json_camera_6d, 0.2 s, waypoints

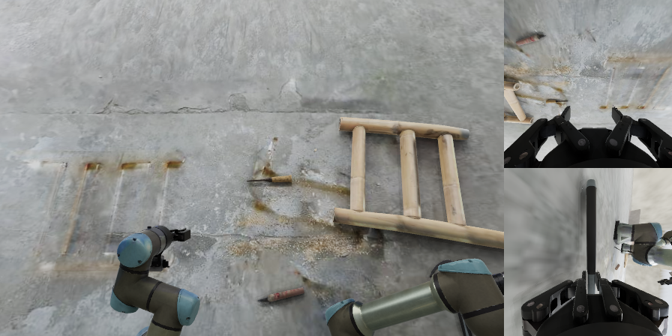R 786 487 1378, -81 40 44, -56 -27 -78, 22. L -263 208 1171, 7 2 100, -100 2 7, 87. Camera 1530, -7 -50 -87
{"right": {"position": [0.786, 0.487, 1.378], "rotation": [0.193, 0.876, -0.442, -0.558, -0.273, -0.784], "gripper": 0.022}, "left": {"position": [-0.263, 0.208, 1.171], "rotation": [0.020, 1.000, -0.023, -0.997, 0.022, 0.071], "gripper": 0.087}}

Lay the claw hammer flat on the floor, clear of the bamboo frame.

{"right": {"position": [0.785, 0.488, 1.379], "rotation": [0.192, 0.877, -0.441, -0.554, -0.274, -0.786], "gripper": 0.000}, "left": {"position": [-0.263, 0.208, 1.171], "rotation": [0.020, 1.000, -0.022, -0.997, 0.022, 0.071], "gripper": 0.087}}
